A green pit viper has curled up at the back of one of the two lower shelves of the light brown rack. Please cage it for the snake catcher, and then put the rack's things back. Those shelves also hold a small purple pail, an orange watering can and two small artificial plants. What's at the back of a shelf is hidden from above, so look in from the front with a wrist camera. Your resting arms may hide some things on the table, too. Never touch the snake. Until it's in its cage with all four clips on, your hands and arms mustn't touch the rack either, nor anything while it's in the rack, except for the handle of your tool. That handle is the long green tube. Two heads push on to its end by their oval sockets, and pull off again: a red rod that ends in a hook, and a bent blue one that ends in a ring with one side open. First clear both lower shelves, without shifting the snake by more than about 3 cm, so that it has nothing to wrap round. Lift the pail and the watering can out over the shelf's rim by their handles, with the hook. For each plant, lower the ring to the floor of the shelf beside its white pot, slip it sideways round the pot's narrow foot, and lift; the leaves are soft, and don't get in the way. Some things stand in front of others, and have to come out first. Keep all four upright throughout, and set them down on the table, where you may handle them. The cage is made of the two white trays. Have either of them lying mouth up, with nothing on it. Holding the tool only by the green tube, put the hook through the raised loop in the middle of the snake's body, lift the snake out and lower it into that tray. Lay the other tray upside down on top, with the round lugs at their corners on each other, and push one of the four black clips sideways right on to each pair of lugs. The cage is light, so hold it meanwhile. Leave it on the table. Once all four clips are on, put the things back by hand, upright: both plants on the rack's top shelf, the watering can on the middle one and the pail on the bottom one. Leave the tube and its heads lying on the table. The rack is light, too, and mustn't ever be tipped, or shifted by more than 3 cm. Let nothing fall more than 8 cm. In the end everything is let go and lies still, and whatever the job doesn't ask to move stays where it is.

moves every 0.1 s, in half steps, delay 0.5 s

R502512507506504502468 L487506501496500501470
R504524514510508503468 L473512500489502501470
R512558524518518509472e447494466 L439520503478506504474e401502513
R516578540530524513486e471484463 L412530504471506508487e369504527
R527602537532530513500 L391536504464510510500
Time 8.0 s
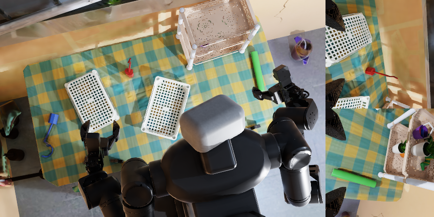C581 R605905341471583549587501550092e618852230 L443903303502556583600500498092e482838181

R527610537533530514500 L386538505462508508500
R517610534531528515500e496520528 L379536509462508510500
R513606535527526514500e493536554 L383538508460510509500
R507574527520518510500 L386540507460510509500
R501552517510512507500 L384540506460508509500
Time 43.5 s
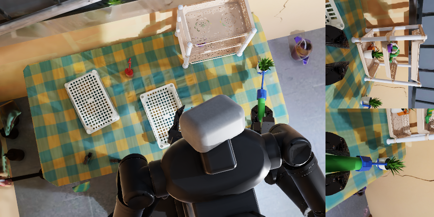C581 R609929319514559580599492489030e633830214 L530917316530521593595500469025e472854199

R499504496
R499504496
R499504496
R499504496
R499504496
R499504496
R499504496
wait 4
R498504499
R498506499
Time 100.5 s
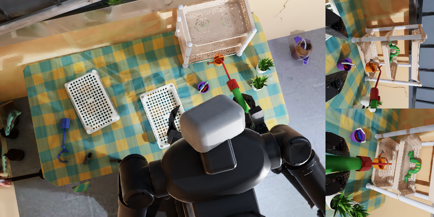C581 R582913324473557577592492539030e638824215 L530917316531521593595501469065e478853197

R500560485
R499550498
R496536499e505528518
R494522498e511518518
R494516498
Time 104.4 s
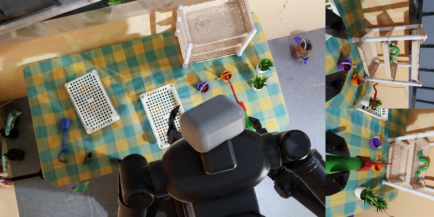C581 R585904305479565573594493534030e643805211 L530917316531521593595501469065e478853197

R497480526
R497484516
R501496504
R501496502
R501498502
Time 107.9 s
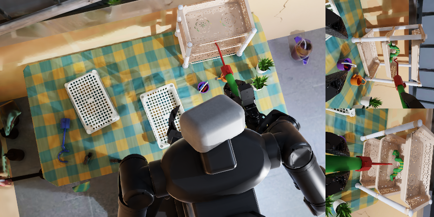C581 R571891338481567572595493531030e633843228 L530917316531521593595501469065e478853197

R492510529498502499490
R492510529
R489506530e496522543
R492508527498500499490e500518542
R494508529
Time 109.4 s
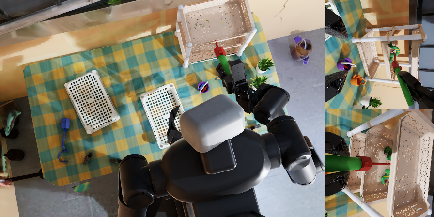C581 R565894359482567572595494530030e626858250 L530917316531521593595501469065e478853197

R498496493
R498500493
hold
Re510494501
Re510494501
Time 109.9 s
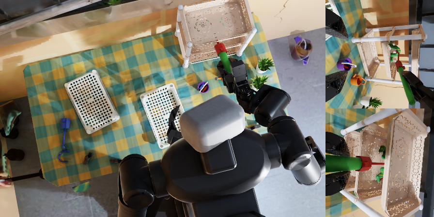C581 R566892359481563576595493529030e629856250 L530917316531521593595501469065e478853197

hold
hold
hold
R503498497502500501490 L487500494498502499500
R504494493 L474502488498504501500
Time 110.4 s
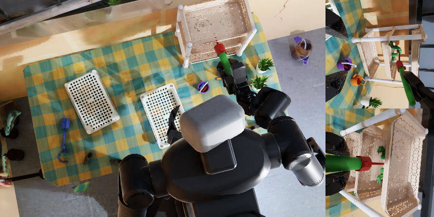C581 R565891358481562576595493529030e631855249 L530917316531521593595501469065e477853196

R504490478502498499490 L441506473493508504500
R508482473 L419508462490512505500
R509482469504498499490 L398510456489514509500
R511480470 L393510452487516509500
R508484465502500499490 L390508449487516509500
R509480467504500499490 L390508449487516509500
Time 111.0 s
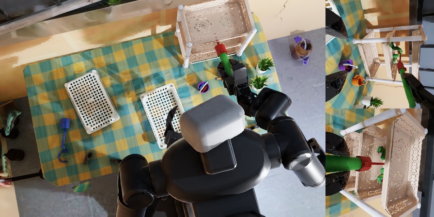C581 R566890356481561577595493530030e634852246 L522918312535524591593500464065e469849194

R511486468e536458475 L390510449487518509500
R512492466500496500490 L389510451487518509500
R517496470500494500490 L393512452487516509500
R517500470 L403510455487514509500e456454508
R521502471499496498490 L430508467492510506500e476470504
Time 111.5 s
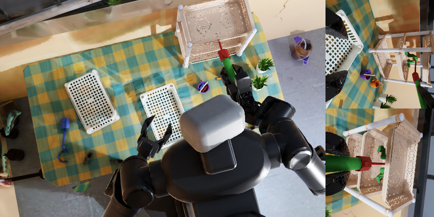C581 R568885350481558579595491529030e639846240 L499920301544535583588501453065e450838192

R518502472499494498490 L451506482494504505500
R518500474500494500490e535442487 L478504489
R518502472500494500490e534440489 L493502496
R520504468499494498490
R520506468499494498490
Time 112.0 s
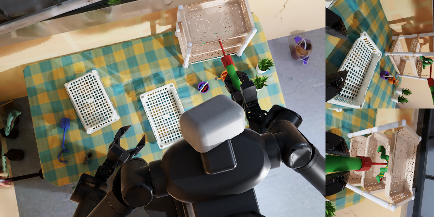C581 R572884342478558578594491533030e647834234 L475922291552546572581500442065e436826194

R519502470498494499490
R519504470498494499490
R520504473499494498490
R521506471499494498490
R521504471
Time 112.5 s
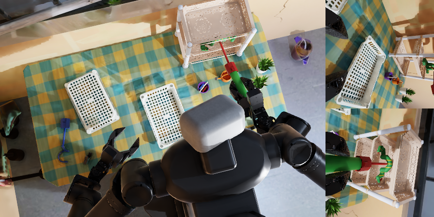C581 R576884335473557578592492538030e654820230 L472922290552547571581500441065e434824194

R522506469499496498490e513446498
R519506470498494499490e512446501
R519506470499492498490
R521506471499494498490
R521504471498496499490
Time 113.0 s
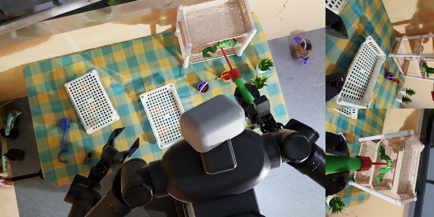C581 R580883329470557576590491542030e657808227 L472922290552548571581500441065e434824194

R520504473498496499490
R520504473499494498490
R516504480
R512504487
R506502493
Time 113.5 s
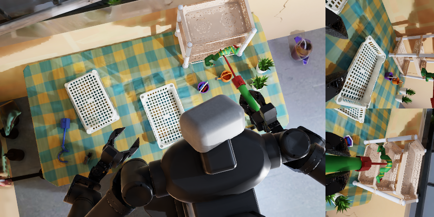C581 R584884322466557575588492547030e658796225 L472922290552548571581500441065e434824194

hold
hold
hold
hold
hold
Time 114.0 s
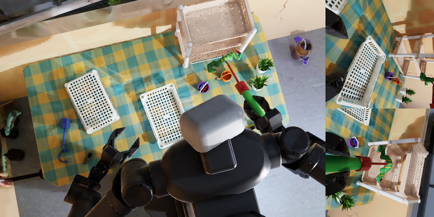C581 R587884318465558574587491548030e657790224 L472922290552548571581500441065e434824194

hold
R492504493500498500490
R485508485500496500490
R469518464500492500490
R457526448500488500490
R447532437498486501490
R446532436499486502490
R445532438499486502490
R447534439498486501490
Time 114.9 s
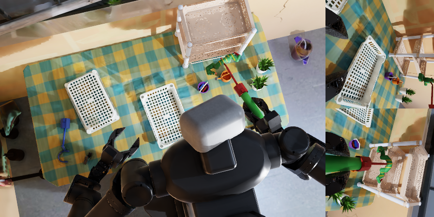C581 R584886315463557573585490551030e657792224 L472922290552548571581500441065e434824194

R451530453498484501490e493530494
R456528466499480502490e496530501
R462524487499476502490
R465522498500470500490
R471518514502466501490
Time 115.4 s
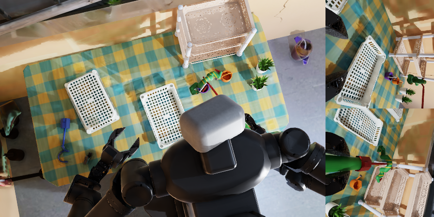C581 R571894300453558567578490562030e658797226 L472922290552548571581500441065e434824194

R476518524502466501490
R481516538502464499490
R481514544502460499490
R484514554504458501490
R488514557504458501490
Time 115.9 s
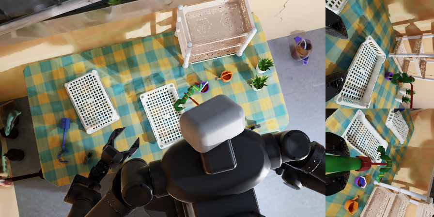C581 R561900295438558553560492579030e660805232 L472922290552548571581500441065e434824194

R487514559504460499490e504542578
R485514560504460499490e495546574
R483514558504460501490
R485514560504458501490
R485514558502460499490
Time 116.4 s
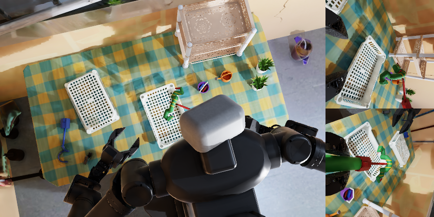C581 R556905304423558527528493596030e665814250 L472922290552548571581500441065e434824194

R484512562504460499490
R482514555504464501490
R484518554502468501490
R486526540502476501490
R488532534502484501490
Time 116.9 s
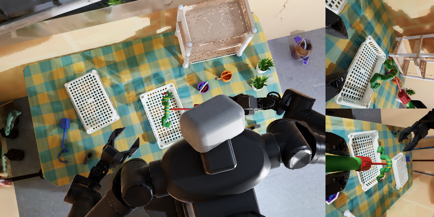C581 R553909315419558496490493599030e661827268 L472922290552548571581500441065e434824194

R494540515500492500490
R497544510499498502490
R499548502
R499550502
R496540501502500492490
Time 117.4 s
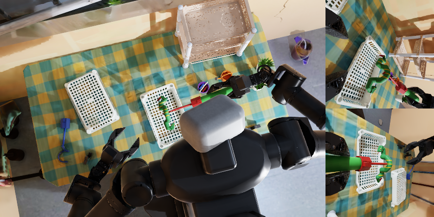C581 R550915325422558475464491593030e650841280 L472922290552548571581500441065e434824194

R494534498505500483490
R490514499506500485490
R492504498505498489490
R497502497504498493490
R497498497
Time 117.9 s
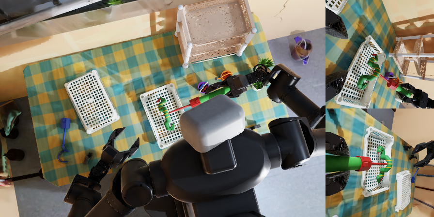C581 R550927326424560475463492592030e644847282 L472922290552548571581500441065e434824194

hold
Re496504493
Re496506493
hold
hold
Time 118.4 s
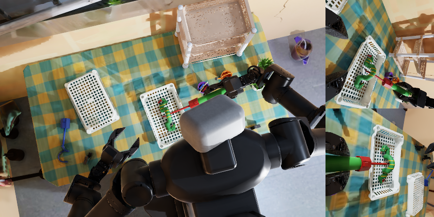C581 R549929326430567477461491592030e644847282 L472922290552548571581500441065e434824194

hold
hold
R501500502499500502490
R507500504
R520502510
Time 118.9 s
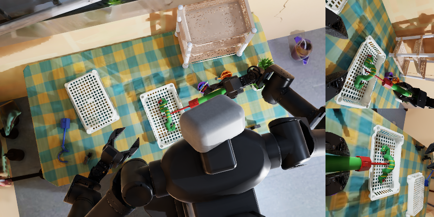C581 R549929326430567477461491592030e644848282 L472922290552548571581500441065e434824194

R527500514
R535500516500500500490
R535498516
R539482517499502502490
R539464517496502505490
R539448517498500508490
R537438517498500508490
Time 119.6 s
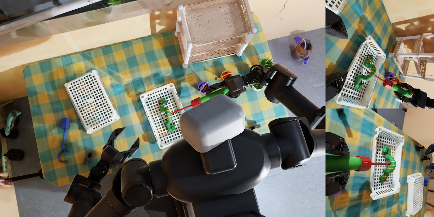C581 R554929327429566476461491591030e645846282 L472922290552548571581500441065e434824194

R500422506503494505490
R463410498510488503490
R419414485518478503490
R397430481520474502490e472526517
R378440477522472504490e448548522 L510488507505502504500
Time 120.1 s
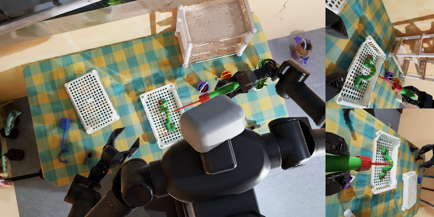C581 R562919331425561475462491592030e649842283 L472922290552548571581500441065e434824194

R371446477523472507490 L522476517508502507500
R369456477524470505490 L546448536515504515500
R369462477524468505490 L567426550521506521500
R376482477524470505490 L578412560527508522500
R387504480522474504490 L579414558525506522500
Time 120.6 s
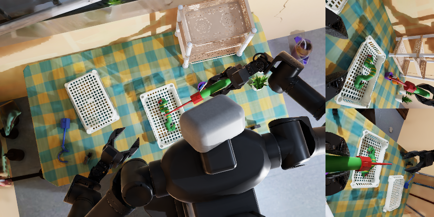C581 R543901328430565471446479582030e646842287 L473922290552547571580502440065e434823194

R423522484512482501490 L558432544518504516500
R453526491506488500490 L542452529512504508500e515508490
R482520499 L517482513505502504500e513508491
R492506500 L504490507
hold
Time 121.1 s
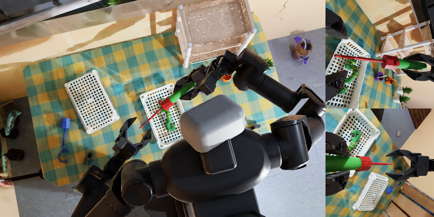C581 R511895322435569467429461559030e629852297 L488906302546544577575527440065e434821192

hold
hold
hold
hold
hold
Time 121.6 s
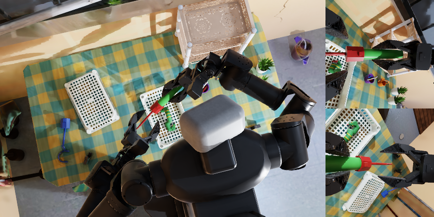C581 R506898321437570466426460554030e621855300 L493900305546541579573532440065e436822191

L504504507
L508510515
L516516530498498501500
L521522542
L522512538500498500500
L515510527
L509506511498500499460
L503502503498500499460
L502498501500500500460
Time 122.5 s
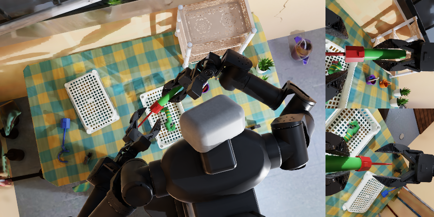C581 R505898321437570466426460554030e621855300 L496904311545543578573533440065e437827193

L502498501500500500461
L502498501500500500462
L502498501501500498462
L502498501501500498462
R504498501 L499500498
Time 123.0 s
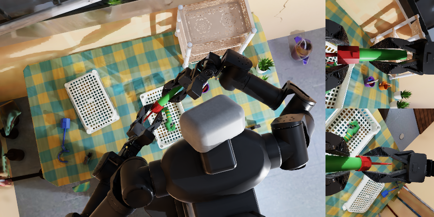C581 R505898321437570466426460554030e621855300 L497905313544544578574532440038e439831195

R507496504 L497502497
R515492513 L488508490
R522488519 L480514484
R526488526 L471524479
R524486524 L475520480
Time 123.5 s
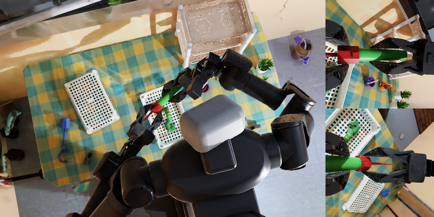C581 R505898321437570466426460554030e621854300 L497905313544544578574532441038e439831194

R519490520 L480516484
R511494512 L488508490
R505498504 L495504496
R506500502
R504500501
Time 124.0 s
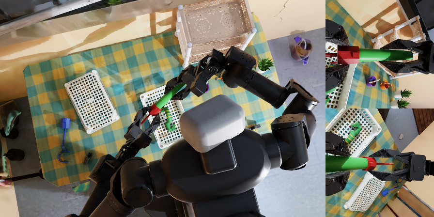C581 R510895325437570466426460554030e623853301 L493907310544543578574532440038e438829194

hold
hold
hold
R516504501497508503490 L500504515498500499490
R531510501494514505490 L498510529496500501490
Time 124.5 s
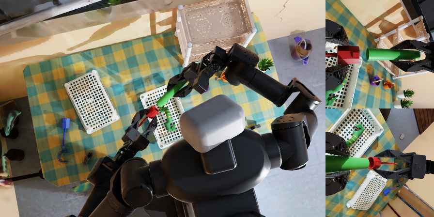C581 R511895326436569466427459555030e628852298 L492909309544544578574532440038e438831196

R568528497487530511490 L498518566490500499490
R593534496480544517490 L498526593487500496490
R619552491477550514490 L497524618488500497490
R620552489477552516490 L497530624485500496490
R620560489474550518490 L498528629485500496490
R620572489473550515490 L498528630486500498490
R617580492475548514490e515488419 L498528629484500497490
R613584491477546514490e494506426 L498528629483500495490
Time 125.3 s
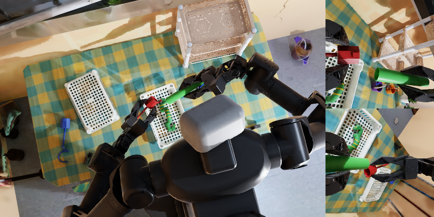C581 R527900327420557480452459577030e641848286 L491915325545552573574524437038e440840206

R608588494477548514490 L498530629485498496490e542534637
R606590495477548514490 L499532627484498497490e546520642
R593590494480542513490 L501536613484500497490
R585588495482538511490 L498538601487500496490
R551584496488524507490 L499552562492500498490
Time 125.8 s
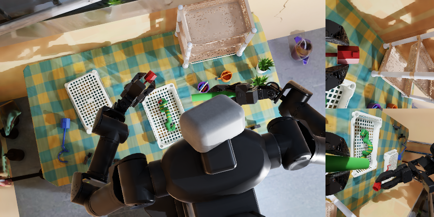C581 R558917326409539511501474597030e650843265 L490926358547563562575510434038e447855237

R525582499493512502490 L500562529
R507560506 L501560504
R502546507 L502544501
R500528506 L501522502
R498518506 L502512501
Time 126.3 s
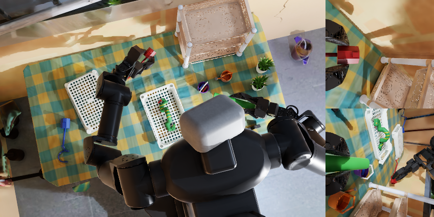C581 R577936324412533533531489594030e640851260 L489935380548567556575501434038e455858263

R501506504
R502504501
hold
hold
hold
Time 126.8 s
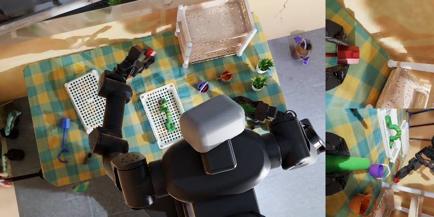C581 R577946325412533534533490594030e625861270 L489945381548568555575500434038e460857270

hold
hold
R500502500498500499526 L500500500498500499524
R500502500498500499526 L500500500498500499524
R501500498500500500523 L500500500500500500522
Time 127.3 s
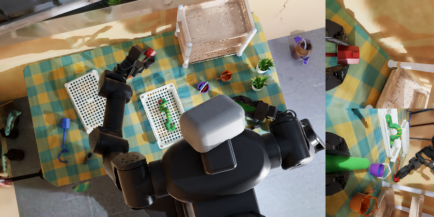C581 R578946325412533534533490594030e624861272 L489945381548568555575501434038e460857270

R499498498502498501510e494502505 L500498500500500500510
R506490495 L497488495
R513480498 L492476491
R532458484 L481450478
R543440475 L473430469
R531422457499508502486 L469426447502498501473
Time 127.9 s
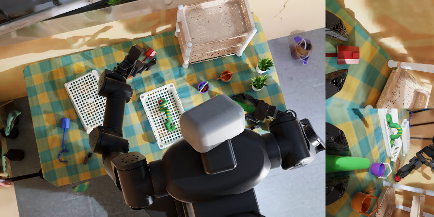C581 R578946325412533534533491594054e628859269 L489945381548568555575500434061e458857268

R510412445498514501486 L471432427502494501473
R479434407493524502489 L469448397500492500479
R464460388493536504495 L468454380502490499492
R453490368488542505500 L457470375500486500500
R457504375488546505500 L449482375500484500500
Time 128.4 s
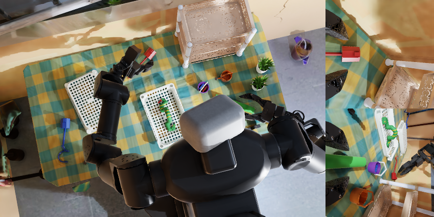C581 R586933322414533539538490592048e639849253 L484931372547569555576500435049e451857254

R462526393491542504500 L437490380500482500500
R468548410493536504500e403524441 L428498381500482500500
R479550444495522503500 L421504384500480500500
R486542471496512501500 L417510382498478501500
R497520495 L415512382498478501500
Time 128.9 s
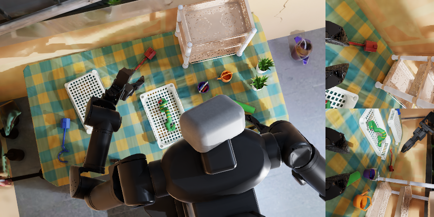C581 R577928295432535564568497574041e639837228 L474922344541568562583500445035e443851224

R497506497e509508513 L416510386500478500500
Re518502516 L414512386498476499500
R496498499 L415514384498476499500
R494498498 L414518394498478499500
L410526401498478499500
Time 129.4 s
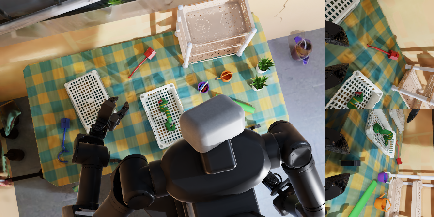C581 R573937284441537572578500563041e626841219 L457923319530567568591501459035e445841199

L408540438500478500500
Re514502510 L408556465498478499500
Re515502513 L431546493500484500500
R496496501 L455534504502490501500
R496496501 L482516505
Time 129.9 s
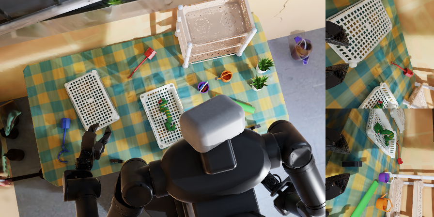C581 R573937284442537572578500563041e628841221 L434928291516567573598500479035e453833185

L495504503
hold
hold
hold
L501506504
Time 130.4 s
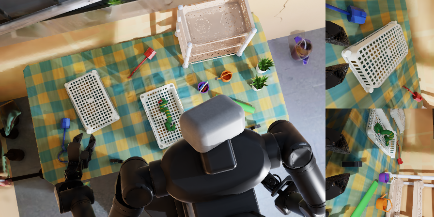C581 R573937284442537572578500563040e630841222 L421937289508567574599501489035e455837187

L500512508
L502530513502502499500
L503542520
L501542517502500499500
L502532515
L502522509
L501512504
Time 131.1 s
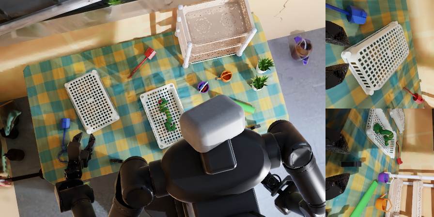C581 R573937284441537572578500563041e630841222 L421939291509566575599501488035e455839190

L499504502502500501465
L500502500502500501465
L501502498500500500474
L501502498500500500483
L501502498500500500483
